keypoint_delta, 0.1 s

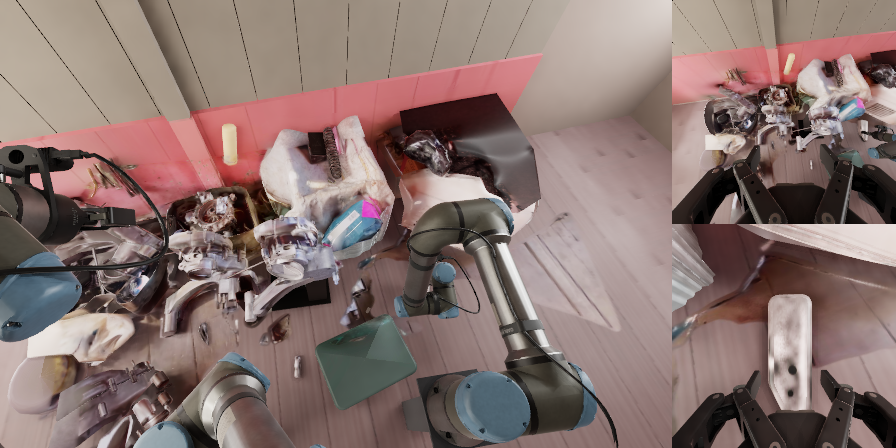R 388 1331 545, 4 94 34, 99 0 -10, 88. L -413 490 305, -7 87 49, 99 0 13, 87. Camera 1387, 0 85 53, 100 0 0

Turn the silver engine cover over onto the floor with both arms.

R500508498500499500500500500
